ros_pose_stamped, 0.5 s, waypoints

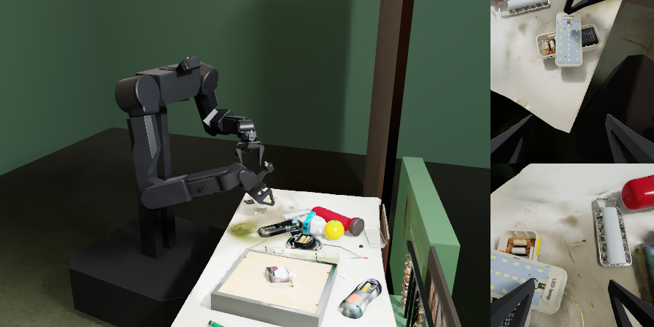R 525 9 59, 40 54 -74, 81 -59 0, 79. L 361 192 110, 40 -50 -77, -78 -63 0, 75. Base. Camera 1231 -1480 803, -44 83 -34, 88 47 0
right_pose: {position: {x: 0.5253, y: 0.0092, z: 0.0592}, orientation: {x: -0.832, y: -0.422, z: -0.320, w: 0.163}}
right_gripper: {position: 0.0790}
left_pose: {position: {x: 0.3613, y: 0.1918, z: 0.1104}, orientation: {x: 0.849, y: -0.405, z: 0.307, w: 0.145}}
left_gripper: {position: 0.0747}
base: {forward: 0.0000, left: 0.0000, turn_left: 0.000}

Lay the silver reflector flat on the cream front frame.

right_pose: {position: {x: 0.5829, y: 0.0198, z: 0.0661}, orientation: {x: -0.837, y: -0.429, z: -0.304, w: 0.152}}
right_gripper: {position: 0.0798}
left_pose: {position: {x: 0.3615, y: 0.1921, z: 0.1110}, orientation: {x: 0.849, y: -0.406, z: 0.307, w: 0.145}}
left_gripper: {position: 0.0758}
base: {forward: -0.0001, left: 0.0000, turn_left: 0.000}
